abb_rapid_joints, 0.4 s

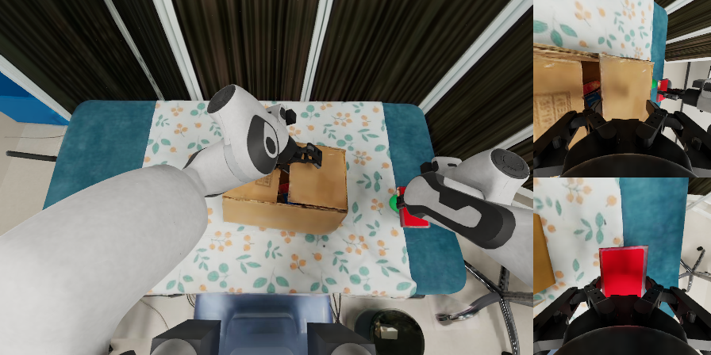R joints -26 9 2 -139 -1 149 -65, 452 -451 97, 1 0 -100, -7 -100 0, 81. L joints -14 15 -12 -118 -45 136 -34, 528 -100 207, -4 -57 -82, -6 -82 57, 85. Camera 240 -1 850, 37 0 -93, 2 -100 1
T_ROB_R: MoveAbsJ [-26.1,9.4,2.2,-138.9,-0.6,148.5,-64.9], vmax, fine, tool0;
T_ROB_R: g_MoveTo 80.5;
T_ROB_L: MoveAbsJ [-14.0,14.9,-12.0,-117.5,-45.1,136.3,-34.0], vmax, fine, tool0;
T_ROB_L: g_MoveTo 84.9;

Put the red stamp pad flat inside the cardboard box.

T_ROB_R: MoveAbsJ [-26.6,10.8,2.0,-135.8,-0.5,146.8,-65.7], vmax, fine, tool0;
T_ROB_R: g_MoveTo 62.0;
